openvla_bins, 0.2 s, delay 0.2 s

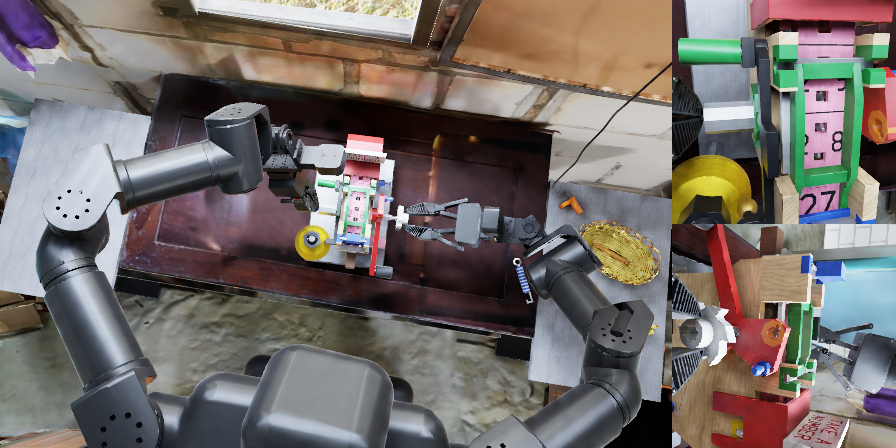R 151 -8 1263, -95 -9 30, 13 -99 11, 21. L -51 -37 1260, 30 46 83, -20 88 -42, 0. Camera 1376, 0 -19 -98

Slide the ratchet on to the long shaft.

125 128 128 130 129 128 0 128 128 128 128 128 128 0
